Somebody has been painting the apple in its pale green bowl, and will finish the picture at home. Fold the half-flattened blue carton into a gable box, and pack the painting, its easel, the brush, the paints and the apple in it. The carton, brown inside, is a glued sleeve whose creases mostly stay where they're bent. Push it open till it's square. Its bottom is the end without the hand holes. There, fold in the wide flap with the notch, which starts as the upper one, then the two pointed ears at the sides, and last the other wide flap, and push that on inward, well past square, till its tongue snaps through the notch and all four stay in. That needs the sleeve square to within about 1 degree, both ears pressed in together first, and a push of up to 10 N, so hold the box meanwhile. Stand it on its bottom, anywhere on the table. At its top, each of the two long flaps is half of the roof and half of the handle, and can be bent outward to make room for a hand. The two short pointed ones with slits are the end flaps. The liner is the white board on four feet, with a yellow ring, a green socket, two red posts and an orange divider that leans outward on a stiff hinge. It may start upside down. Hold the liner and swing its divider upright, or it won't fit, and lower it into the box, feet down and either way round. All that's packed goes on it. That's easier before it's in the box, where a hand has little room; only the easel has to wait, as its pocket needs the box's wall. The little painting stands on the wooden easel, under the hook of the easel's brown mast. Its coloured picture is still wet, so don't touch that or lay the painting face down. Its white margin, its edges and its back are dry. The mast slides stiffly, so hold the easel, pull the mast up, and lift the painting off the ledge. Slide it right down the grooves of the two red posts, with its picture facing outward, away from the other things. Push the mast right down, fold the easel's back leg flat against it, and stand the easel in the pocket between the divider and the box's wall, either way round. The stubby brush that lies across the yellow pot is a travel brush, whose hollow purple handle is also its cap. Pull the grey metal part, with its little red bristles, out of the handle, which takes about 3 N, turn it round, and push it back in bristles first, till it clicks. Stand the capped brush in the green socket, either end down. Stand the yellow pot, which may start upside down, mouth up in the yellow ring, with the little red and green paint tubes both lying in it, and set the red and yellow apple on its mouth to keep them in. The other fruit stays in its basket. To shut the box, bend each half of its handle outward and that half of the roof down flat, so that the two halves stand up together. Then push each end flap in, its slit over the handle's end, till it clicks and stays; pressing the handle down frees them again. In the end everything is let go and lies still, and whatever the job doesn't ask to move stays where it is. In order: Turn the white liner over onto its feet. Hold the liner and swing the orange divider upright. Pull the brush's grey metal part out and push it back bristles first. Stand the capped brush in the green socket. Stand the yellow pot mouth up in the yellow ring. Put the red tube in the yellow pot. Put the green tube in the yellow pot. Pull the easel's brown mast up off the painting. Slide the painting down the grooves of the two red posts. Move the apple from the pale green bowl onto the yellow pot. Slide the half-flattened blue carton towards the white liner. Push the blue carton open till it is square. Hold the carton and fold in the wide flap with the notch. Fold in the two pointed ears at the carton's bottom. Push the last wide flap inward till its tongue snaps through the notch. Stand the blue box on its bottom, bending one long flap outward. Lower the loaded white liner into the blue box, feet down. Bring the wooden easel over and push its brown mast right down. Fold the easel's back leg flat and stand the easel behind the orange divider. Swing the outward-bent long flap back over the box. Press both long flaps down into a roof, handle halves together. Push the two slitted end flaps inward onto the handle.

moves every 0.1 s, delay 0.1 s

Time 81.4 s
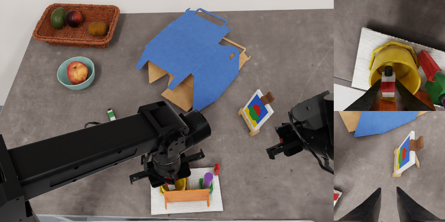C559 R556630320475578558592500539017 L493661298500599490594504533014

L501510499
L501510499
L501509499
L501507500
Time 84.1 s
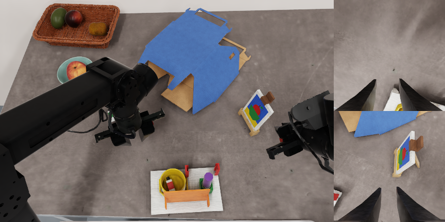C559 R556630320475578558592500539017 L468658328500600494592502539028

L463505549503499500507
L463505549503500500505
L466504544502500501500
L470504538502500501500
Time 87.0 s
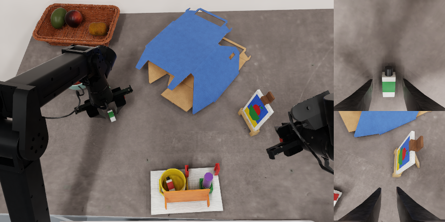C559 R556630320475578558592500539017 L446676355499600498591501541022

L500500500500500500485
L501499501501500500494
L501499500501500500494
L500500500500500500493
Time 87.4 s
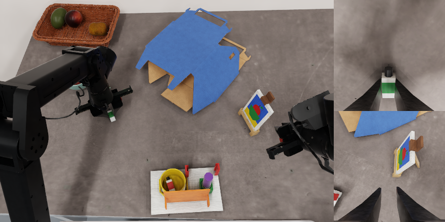C559 R556630320475578558592500539017 L447676355499600499591501541014

hold
hold
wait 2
L500494500
L500488500
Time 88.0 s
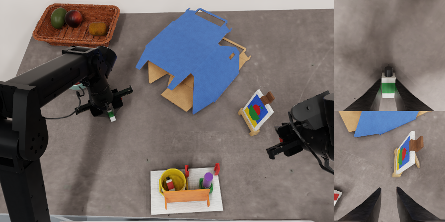C559 R556630320475578558592500539017 L447675355499600499591501541014

L504478495
L508471490
L522470475499501499490
L533472462498502498490
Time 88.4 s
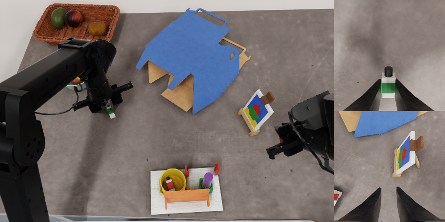C559 R556630320475578558592500539017 L450666352500600500591500541014

L540477453496502498490
L540481453496501498490
L540485453496501499490
L540487452496501499490
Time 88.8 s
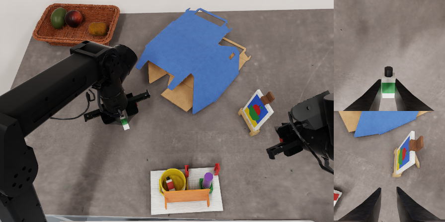C559 R556630320475578558592500539017 L466657335502600497593500537014

L541490451496501500490
L540491451496500500490
L540494450496500500490
L539497451496500501490
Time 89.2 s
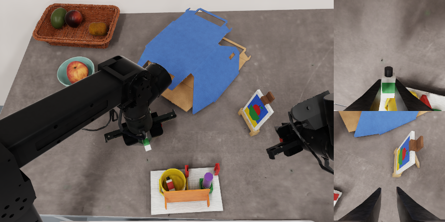C559 R556630320475578558592500539017 L482654317502600493594501533014

L535501456497500501490
L531503462497500501490
L523504473
L517505480
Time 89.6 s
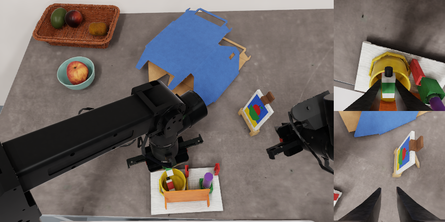C559 R556630320475578558592500539017 L494654302500599490595503531014

L509503490
L504501496
hold
hold
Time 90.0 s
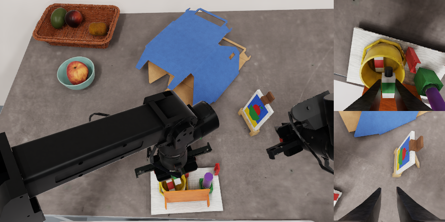C559 R556630320475578558592500539017 L497655300501599490595503532014

L500509499
L500515498499500501490
L500517497
L501510498
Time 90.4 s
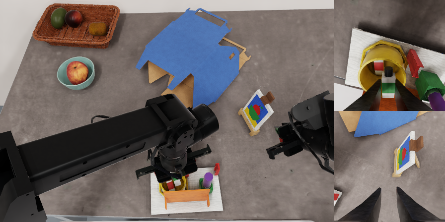C559 R556630320475578558592500539017 L497659299500599489595504532014

L501508498
L500509498
L499510498
L500509498
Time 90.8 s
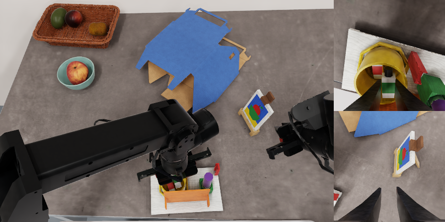C559 R556630320475578558592500539017 L497662299500599489595504532014

L500509498
L500509498
L500507499
L500504499499500500514
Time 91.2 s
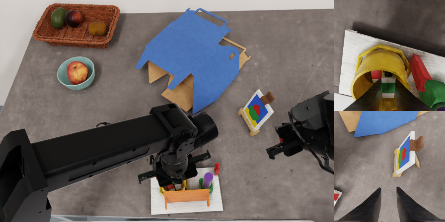C559 R556630320475578558592500539017 L497664299500599489595503532014

L500502499499500500507
L499502498
L499501499
L499501499
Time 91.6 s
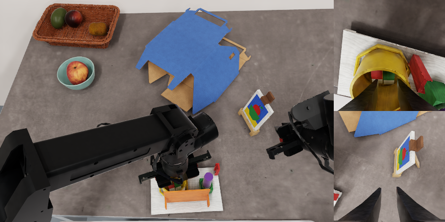C559 R556630320475578558592500539017 L497665299500599489595504532021

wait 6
R501498502499498497506 L499491500
R501497505499495493506 L499482500
R502496508497490487508 L500469500501501499500
R503496510496486483506 L501461501503502499500
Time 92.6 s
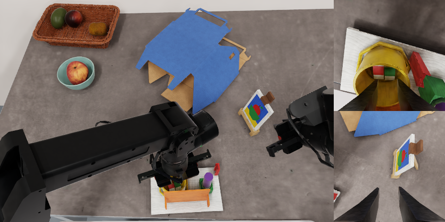C559 R556628322478580556589494544024 L497659299501599489595503532021

R503496512495482480508 L503457502508508496500
R504496513493479478506 L504455504513513494500
R504497516492475476508 L507454507518517492500
R504499517490472475506 L510456509521519492500
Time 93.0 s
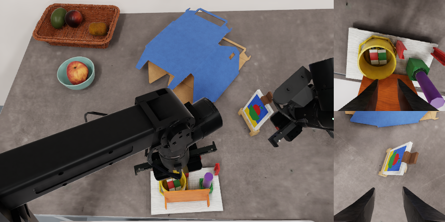C559 R556625329487588545571476566034 L500643300509600502598491519021

R503502517488470475509 L513457511526522491519
R503504517487469476506 L516457514530523489519
R503507516486468478506 L518460516534523489526
R504509515485468479500 L519464517536521490516
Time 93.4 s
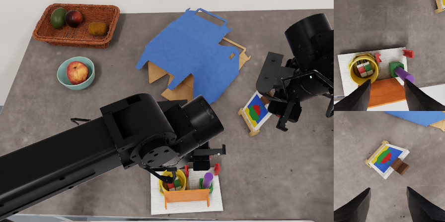C559 R556625338500595531533471590043 L504628303525592530596478486046

R503511514484467481500 L521471517538519490524
R503513514483467482500 L523474518539517489517
R502513511483470485500 L525482519541513490524
R503514508483473487500 L527486519542510489516
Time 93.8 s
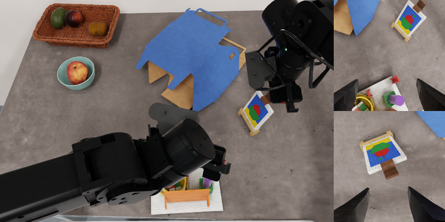C559 R556629347513598517491484598044 L511623308544568559587483454076

R503511503486479490500 L525496518538506490512
R502509500489484493500 L523500516535503489505
R501506497492491496500 L518503513527501490500
R501505495495496498500 L514504509521500491500
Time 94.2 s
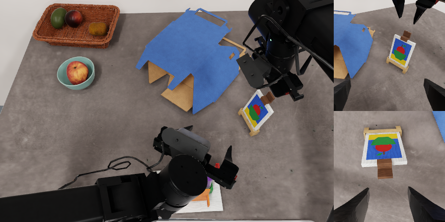C559 R556632349519598509470497595044 L518630313552536577583498444087

R501504494496499499500 L509495506512499493500
R500503494496499499500 L505490502506499495500
R500503495497499500500 L502488501503499496500
R500503495497500500500 L502491500501500497500
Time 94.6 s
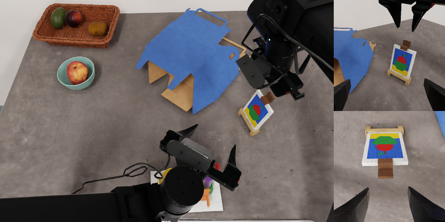C559 R556632349519598509469498595044 L520630315553527580583501445087

R500503496 L502493500
R499502497 L502493500
R499502498 L502494500
L502496500
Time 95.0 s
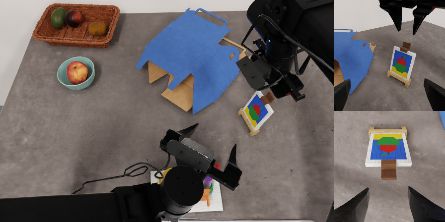C559 R556633348520598507469500595044 L520629315553526581583500445087

L501498500
hold
hold
hold
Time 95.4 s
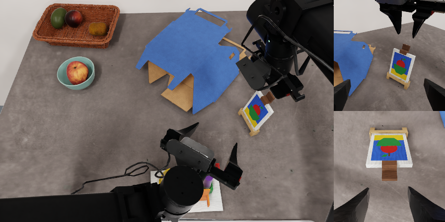C559 R556633348519598506469500595044 L520629315554525580583499445087

R502510501
R504519503
R504520505
R503510505
R502507504
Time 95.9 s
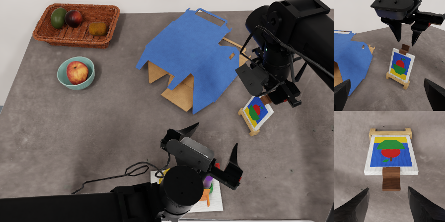C559 R558640348520598505470501595044 L520629315554525580583499445087

R502507503
R503509502
R502507502
R502506502
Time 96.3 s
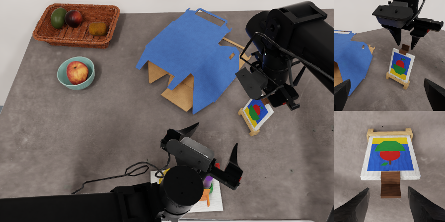C559 R558644348520598505470501595044 L520629315554525580583499444087

R502505503
R502505503
R502505503
R501503502501499500468
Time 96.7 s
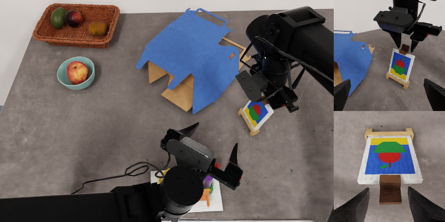C559 R559646348520598506470501595044 L520629315554525580583499444087

R501500501501499500468
R501499501501499500481
R501498501501499500490
R501498501501499500490
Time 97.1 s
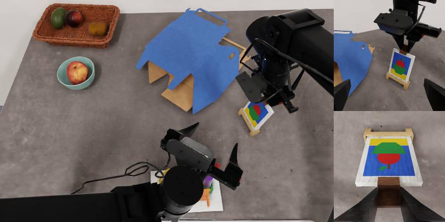C559 R559647349519598506469500595024 L520629315554525580583499444087

R501498501501499500490
R501498501
hold
hold
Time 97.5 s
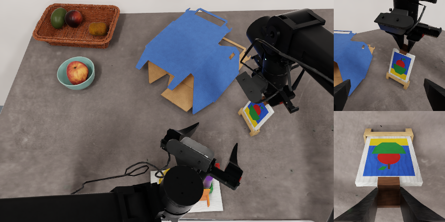C559 R559646349519598506469500595024 L520629315554525580583499445087

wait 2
R501494500 L511505506
R501488500 L523510513
R500480499500498499490 L537516520
R499475497499495499490 L545519525
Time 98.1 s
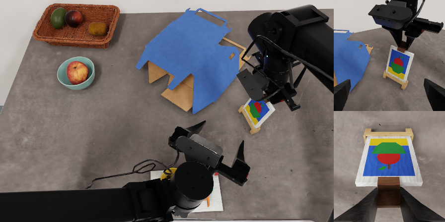C559 R559642349519598508468499595024 L528632320553526581584499445087

R497478495498488500490 L543518524
R495484493498481500490 L538517521
R493486491498475500490 L528512516
R491484491499471500490 L521510512
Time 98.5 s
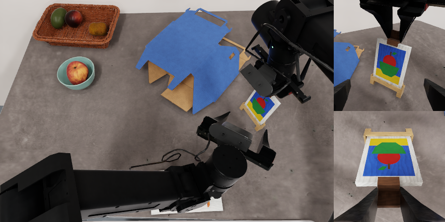C559 R558634348518598511450499587024 L542639328554526580583498445087

R491484490499470500490 L511506506
R492485490499470499490 L505504502
R494489491499476499490 L502502500
R495492493499481499490 L502502500
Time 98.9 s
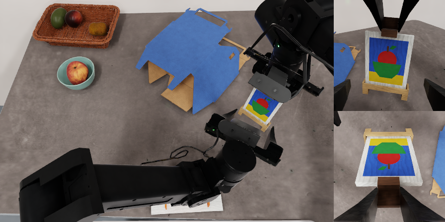C559 R555628344513598517423499564024 L545640329554525580583498445087

R497497495498489500490 L501502500
R498500497498495500490 L501502500
R498501498
hold
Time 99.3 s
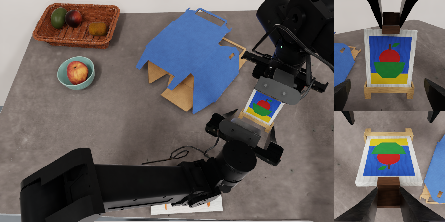C559 R554627343512598518418500557024 L545640330554525580583499445087

hold
hold
hold
hold
hold
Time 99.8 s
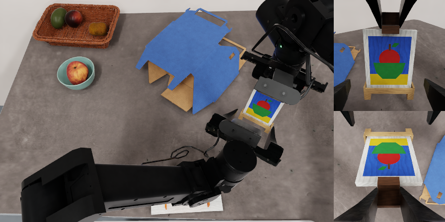C559 R554627343512598517418500557024 L545640330554525580583499445087

hold
L506503507501500500500
L511505514
L512506517
L510504516
L508503514501500501500
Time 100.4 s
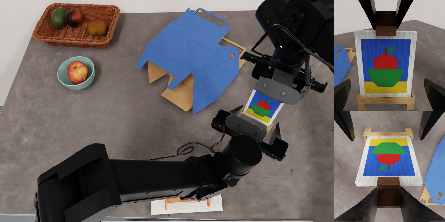C559 R554627343512598517418500557024 L550642335554524581583499445087

L504504507
L503504505
L503503507
L503503508
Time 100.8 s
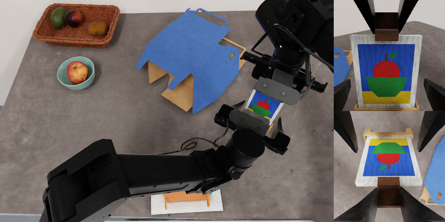C559 R554627343512598517418500557024 L552642338554524581583500444087

L503504507
L504504506
L504504507
L502503505
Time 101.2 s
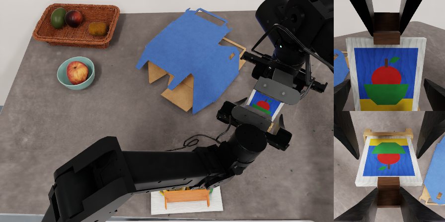C559 R554627343512598517418500557024 L554643340554524581583500444087

L500503503499500501480
L499502501499500501480
L499502501500500501488
L499502500500500500492
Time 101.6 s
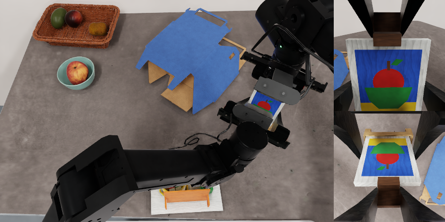C559 R554627343512598517418500557024 L554643341554524581583500444076

L499502500500500500492
L499502501500500500492
L499502501
hold
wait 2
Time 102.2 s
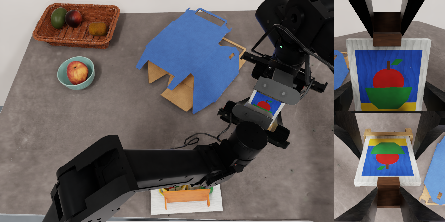C559 R554627343512598517418500557024 L554643341554524580583500444076

R501495501
R502490502
R503487502 L500502499
R503487501 L500502499
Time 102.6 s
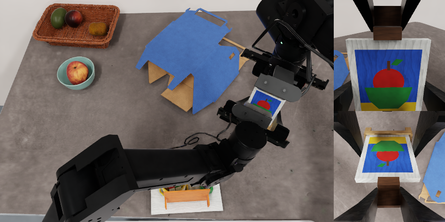C559 R554625344512598517418500557024 L554643341554523581583500444076

R502492500 L500502499
R501497499 L500502499
R501498499 L500503499
R501498499 L500503499
